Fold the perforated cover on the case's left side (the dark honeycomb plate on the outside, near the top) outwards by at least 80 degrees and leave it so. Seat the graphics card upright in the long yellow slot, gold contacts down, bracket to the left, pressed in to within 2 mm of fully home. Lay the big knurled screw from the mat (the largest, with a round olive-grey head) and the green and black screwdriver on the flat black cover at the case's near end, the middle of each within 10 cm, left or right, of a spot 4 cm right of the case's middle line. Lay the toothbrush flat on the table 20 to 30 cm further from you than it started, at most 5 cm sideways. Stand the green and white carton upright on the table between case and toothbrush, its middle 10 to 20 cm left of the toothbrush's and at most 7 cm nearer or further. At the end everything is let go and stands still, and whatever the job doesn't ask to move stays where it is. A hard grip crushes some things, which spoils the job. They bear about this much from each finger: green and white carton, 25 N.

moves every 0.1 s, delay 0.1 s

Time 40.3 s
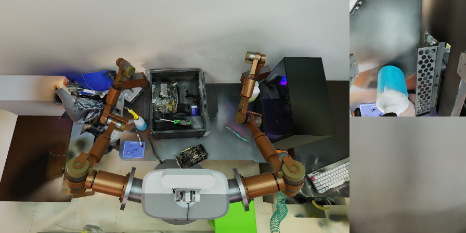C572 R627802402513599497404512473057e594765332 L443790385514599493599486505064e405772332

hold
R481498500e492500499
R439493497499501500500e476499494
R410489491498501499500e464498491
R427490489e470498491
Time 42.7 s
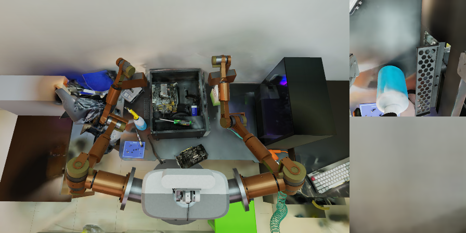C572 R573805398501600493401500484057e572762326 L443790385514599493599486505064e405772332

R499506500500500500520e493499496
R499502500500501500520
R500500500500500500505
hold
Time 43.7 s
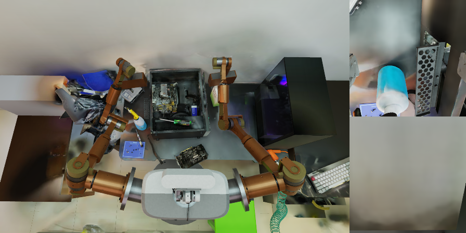C572 R573804398500600498401500484077e570764323 L443790385514599493599486505064e405772332

R501487498506500501500
R500489498505500501500
R500489497504500501500
R500487497505500501500
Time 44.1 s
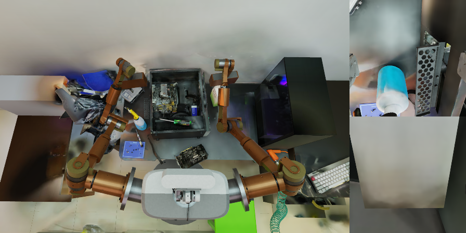C572 R573799397499600506401500485077e568766320 L443790385514599493599486505064e405772332

R500488498505500500500
R500495499
hold
hold
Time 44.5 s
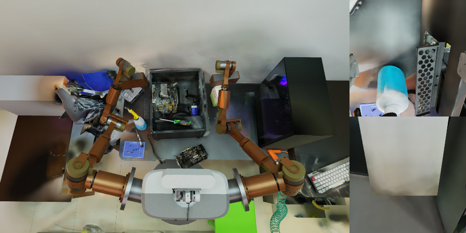C572 R573795396499599511401500485077e567767318 L443790385514599493599486505064e405772332

hold
R501499499502502500500e501504497
R505497498508508497500e503515488
R506494494514514496500e505527477
R501490487519516497500e508535467
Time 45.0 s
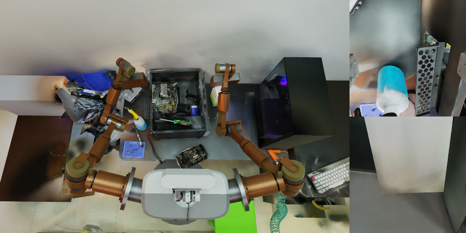C572 R574794396503598519400504494077e568772314 L443790385514599493599486505064e405772332

R493485479523515499500e510539459
R483481472524512502500e510537455
R477482468521508505500e510532458
R477486469516504507500e509523465
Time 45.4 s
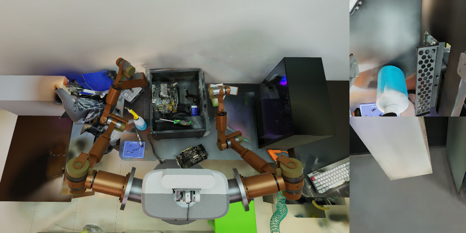C572 R570786386509586549401501516077e571786298 L443790385514599493599486505064e405772332

R484491479509502505500e505514478
R494498492502501502500e501504492
hold
hold
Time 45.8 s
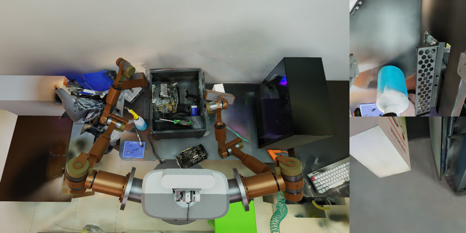C572 R564783379506581559402494519077e573792290 L443790385514599493599486505064e405772332

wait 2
R505501502502501499500e505503498
R520505506505505497500e518510496
R538509511509508495500e536517493
R553511514513510493500e554523488
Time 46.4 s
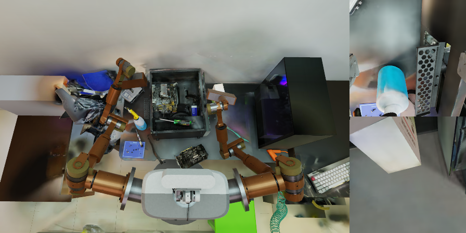C572 R570784382511577563403495523077e580795288 L443790385514599493599486505064e405772332

R565514511516510490500e571526480
R567514506519507488500e586524470
R564518497519502487500e598518459
R554522486517496487500e606507450
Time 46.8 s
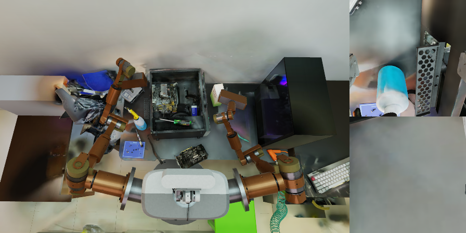C572 R595789385529555578406501534077e611803277 L443790385514599493599486505064e405772332

R542528473514490489500e609493443
R529537460509484491500e608477438
R516546444502480493500e602462437
R509553430496478496500e593448441
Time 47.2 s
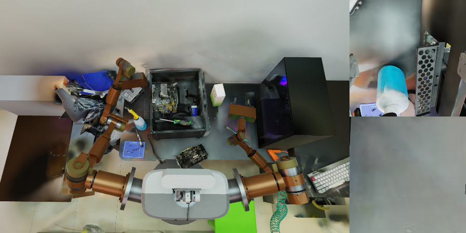C572 R609801372519536591402508518077e654798253 L443790385514599493599486505064e405772332

R505555419490478500500e582439447
R506553412486479501500e570434456
R507546411484482502500e557435466
R507536418484486502500e542443476
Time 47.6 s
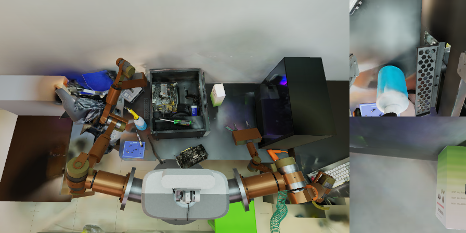C572 R610824337490549587401507485077e687775232 L443790385514599493599486505064e405772332

R507525436487491502500e529456485
R505513462492495501500e515474492
R503505486497498500500e506489497
R501501498
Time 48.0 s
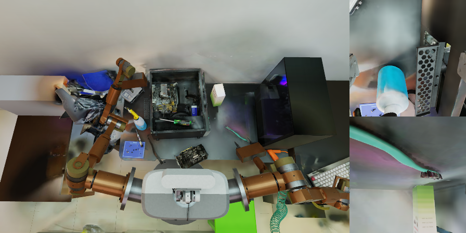C572 R611833314478561576404501472077e698758226 L443790385514599493599486505064e405772332

hold
hold
hold
R500503505499500500475
R499505510498500499475
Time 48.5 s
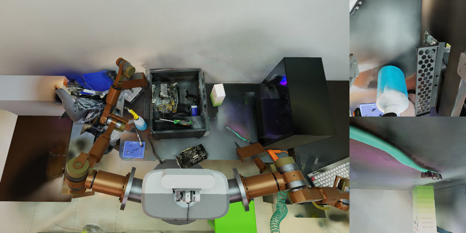C572 R611833315478562576404500472068e698758226 L443790385514599493599486505064e405772332

R498506511498500499492
R498506511498500500500
R498506512498500500500
R499506512498500499500
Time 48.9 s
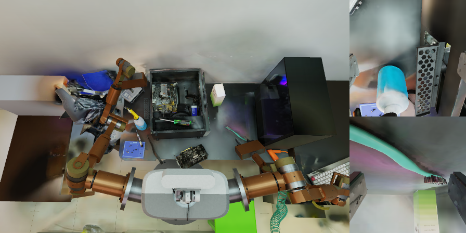C572 R611835319478564574404500472053e698761231 L443790385514599493599486505064e405772332

R499503506
R499503506499500500500
R499505508
R499504506499500500500
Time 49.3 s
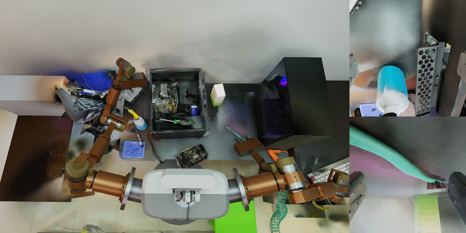C572 R610837322479566572404500472053e697763235 L443790385514599493599486505064e405772332

R498504505
R498505506
R499506505
R499505505
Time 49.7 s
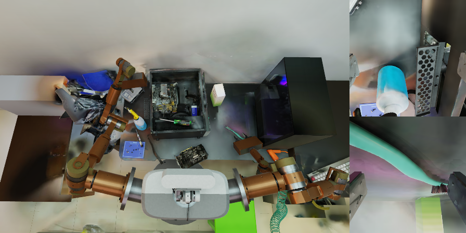C572 R610839325479566572404500472053e697765237 L443790385514599493599486505064e405772332

R498504504e500502511
R498504504e500502512
R499504504
R499502503
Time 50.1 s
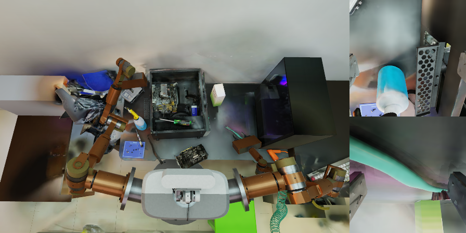C572 R609841327479566572404500472053e696766240 L443790385514599493599486505064e405772332

R500501501500500500460
R500500500499500500460
R500501499499500500475
R500500500500500500491
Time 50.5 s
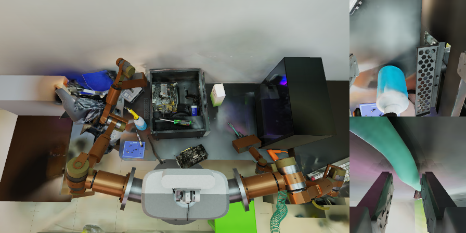C572 R609840328479566572404500472015e696766241 L443790385514599493599486505064e405772332

R500500500500500500495
R500503498499500500495
R500501500500500500495
hold
hold
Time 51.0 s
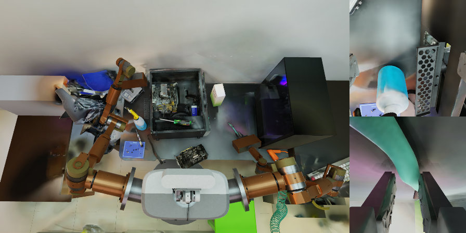C572 R609840328479566572404500472014e696766241 L443790385514599493599486505064e405772332

hold
R500501499499500500507
hold
R500500500500500500490
hold
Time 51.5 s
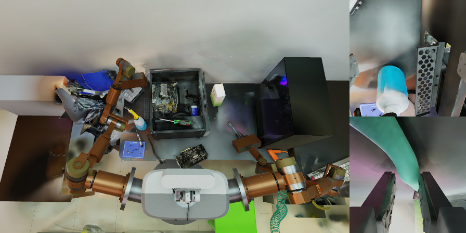C572 R609840328479566572404500471014e696766242 L443790385514599493599486505064e405772332

hold
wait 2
R500496500
R500491500
R500489500
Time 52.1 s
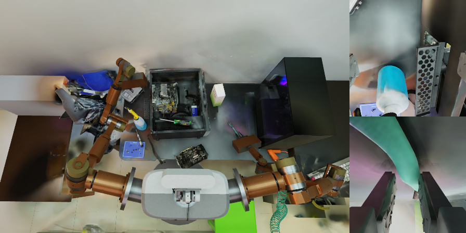C572 R609840328479566572404500472014e696766242 L443790385514599493599486505064e405772332

R500489501
R500494501
R500497501e502498505
Re502499505
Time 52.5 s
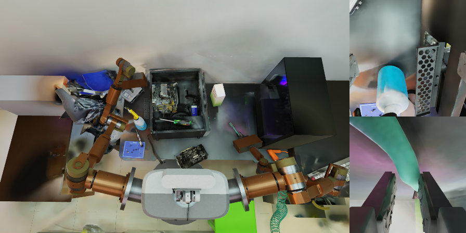C572 R609837327479567571404500472014e698764242 L443790385514599493599486505064e405772332

hold
hold
hold
R499498509502501500490e496506501
R498494532506505499490e485520504
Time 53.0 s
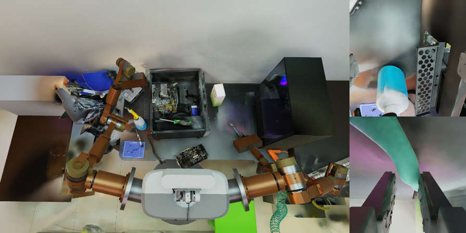C572 R609837328479566572404500472013e697766244 L443790385514599493599486505064e405772332

R497488559510510499490e470537509
R499481579513514499490e455550513
R505476589513519499490e441556518
R508477586510523501490e427557523
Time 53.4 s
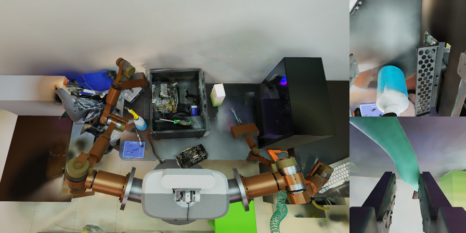C572 R610832350491557582401505485013e686778246 L443790385514599493599486505064e405772332

R512485575505525503490e417552525
R512496560499525504490e412544526
R506508541493523506490e411533524
R500518525490519507490e419522521
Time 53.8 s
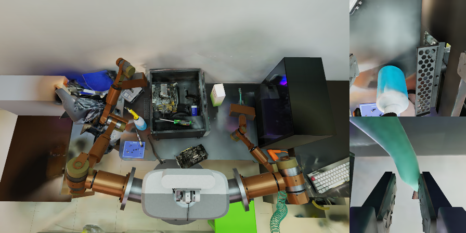C572 R617827385524552582404504526013e649801258 L443790385514599493599486505064e405772332

R493522512489515508490e431512516
R488521503490510507490e446506511
R490514499494505504490e468503505
R494505500e488501502
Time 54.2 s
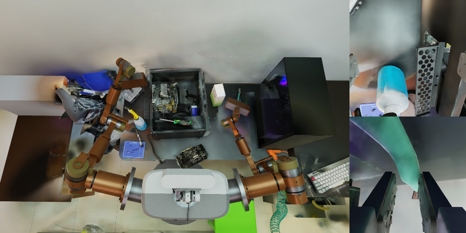C572 R616835389533565568410500544013e623807265 L443790385514599493599486505064e405772332

hold
hold
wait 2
R500504500
R500508500
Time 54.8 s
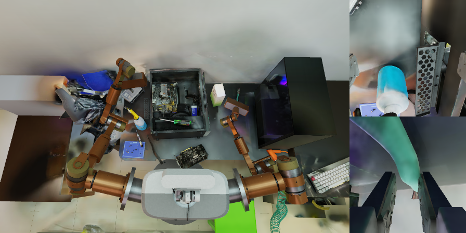C572 R614837389534567567411500545013e620807265 L443790385514599493599486505064e405772332

R500506500e486501493
R500505500e482502492
R500507499
R500507499500500500504
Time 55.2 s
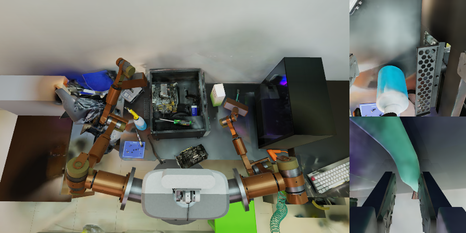C572 R614839389533566567411500545013e616807263 L443790385514599493599486505064e405772332

R500503500500500500518
R500501500500500500517e493500498
R500500500500500500505e493500498
hold
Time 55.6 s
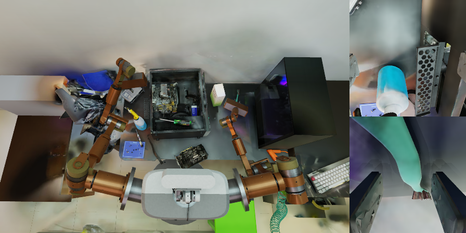C572 R615840389534566567411500545031e615807262 L443790385514599493599486505064e405772332

hold
hold
R500497499
R500494498
R499493498
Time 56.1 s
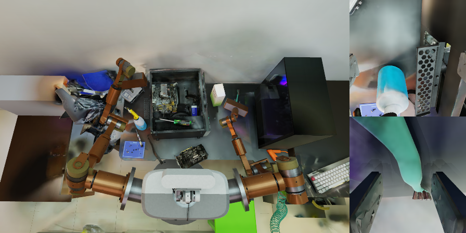C572 R615840389534567567411500545031e614807262 L443790385514599493599486505064e405772332

R500493498
R500493497500500500534e490500495
R500493496500500500534e488500494
R499492495500500500514
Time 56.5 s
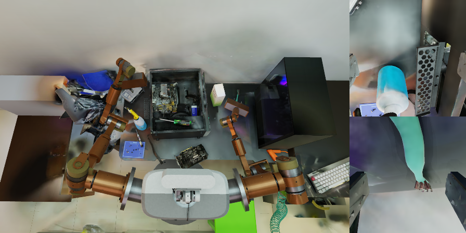C572 R615837388534567567411500545050e613807261 L443790385514599493599486505064e405772332

R499492495
R500495497
hold
hold
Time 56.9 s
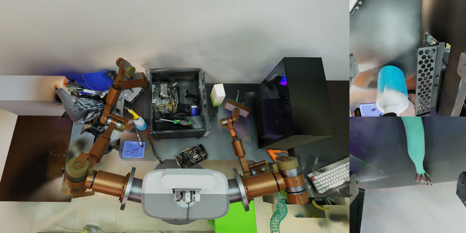C572 R614834386534566567411500545065e611807260 L443790385514599493599486505064e405772332

hold
R502499500e502500499
R507496498502499496500e507501494
R511491495505498491500e515501486
R513487491508496487500e522501480
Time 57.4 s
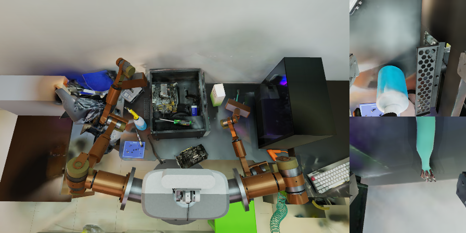C572 R616833385536563568410503544065e614808258 L443790385514599493599486505064e405772332

R512483488509493484500e529500474
R508481484510491482500e534498470
R499480478511488480500e538495465
R487481472511483479500e542491462
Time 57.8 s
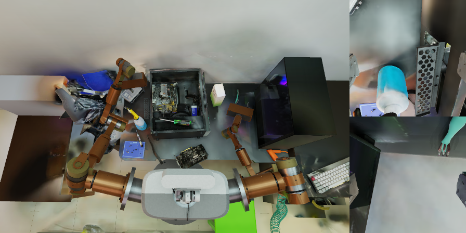C572 R620825380541543581409520535065e626807246 L443790385514599493599486505064e405772332

R475485463510479480500e544487458
R462490454508476482500e545482458
R452498443506474483500e545478458
R445505432504471485500e544473459
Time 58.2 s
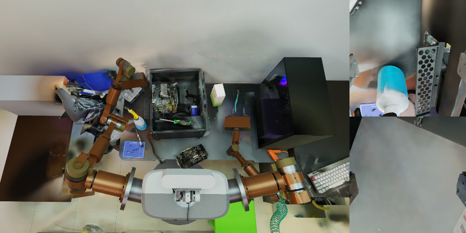C572 R605819363520521596410543509065e644800229 L443790385514599493599486505064e405772332

R442511420501470488500e543469460
R443515411498470490500e539467463
R447516405496471491500e536465467
R455515402495473493500e533465471
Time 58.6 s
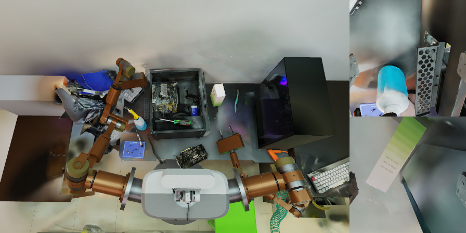C572 R580823328479520596424558472065e662788213 L443790385514599493599486505064e405772332

R463513406494475495500e529466477
R471509414494479496500e523470481
R479506427494484498500e518475485
R487504446495488499500e513481490
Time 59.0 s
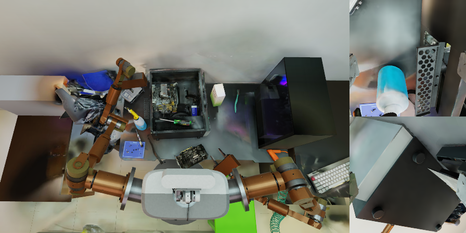C572 R564828290450530581443559443065e673775203 L443790385514599493599486505064e405772332

R493502469497493499500e508489494
R498500489e502496498
R500500498
hold
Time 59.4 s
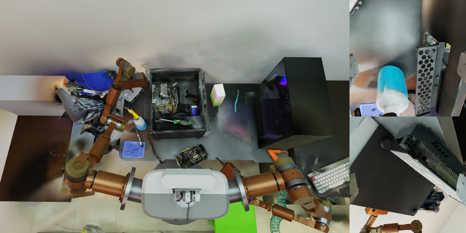C572 R561829278443533575449557436065e676771201 L443790385514599493599486505064e405772332

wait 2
R495504500505498497500e497506504
R483513500517492488500e490520516
R469520498532486479500e483535530
R457521495543482476500e477543542
R452517488546479478500e474542547
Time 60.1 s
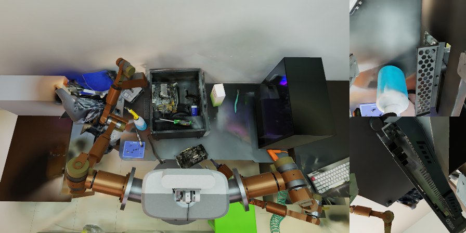C572 R554834278439524576468580449065e672778207 L443790385514599493599486505064e405772332

R458511487541482483500e477533543
R472504490527488491500e484521529
R489501496510495497500e494508512
R498501500
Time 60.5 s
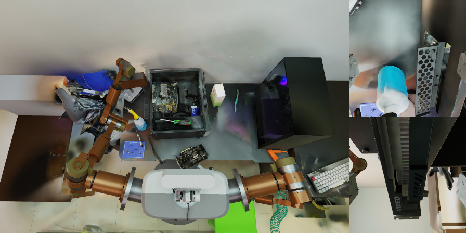C572 R537839273424500565500600499065e663792224 L443790385514599493599486505064e405772332

hold
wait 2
R495499502
R490499505
R493499503e492500487
